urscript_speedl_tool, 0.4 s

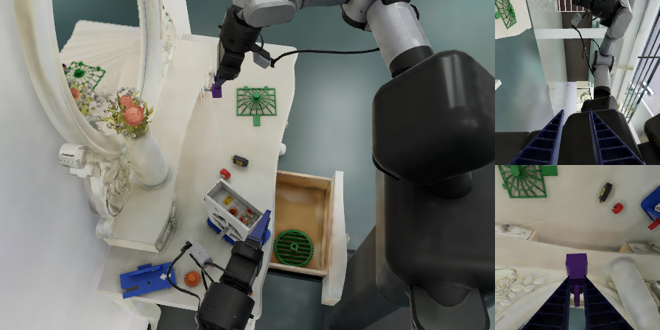R -79 837 729, -26 97 1, 3 2 -100, 18. L 37 750 304, 35 0 94, 0 -100 0, 36. Camera 1124, 0 87 49, 100 0 0

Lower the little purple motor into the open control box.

speedl(in_tool([-0.024, 0.145, 0.004, -0.11, 0.01, -0.41]), a=5) # right
rq_move(255) # right
speedl(in_tool([0.000, 0.000, 0.000, 0.00, 0.00, 0.00]), a=5) # left
rq_move(166) # left
